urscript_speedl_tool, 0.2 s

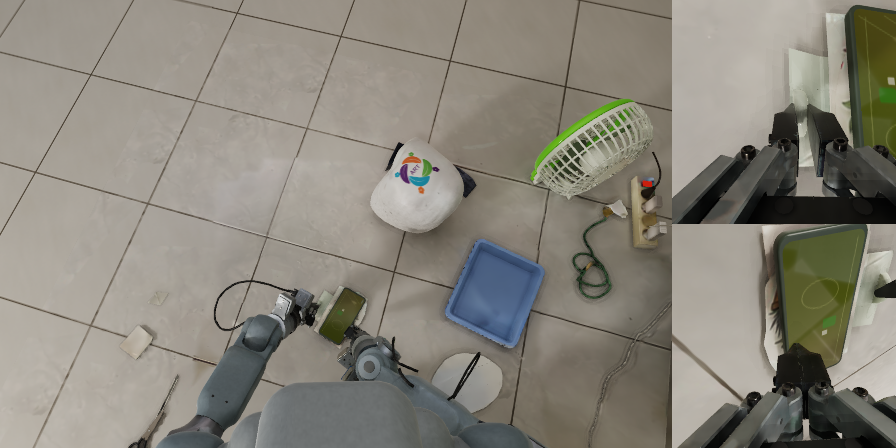R 25 1464 261, -16 85 50, -78 -42 47, 0. L -82 1499 328, 41 81 42, 85 -17 -51, 9. Camera 1518, -2 93 36, 100 2 0

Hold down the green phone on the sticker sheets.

speedl(in_tool([0.000, 0.000, 0.000, 0.00, 0.00, 0.00]), a=5) # right
rq_move(255) # right
speedl(in_tool([-0.003, 0.014, 0.001, 0.00, 0.00, 0.00]), a=5) # left
rq_move(255) # left
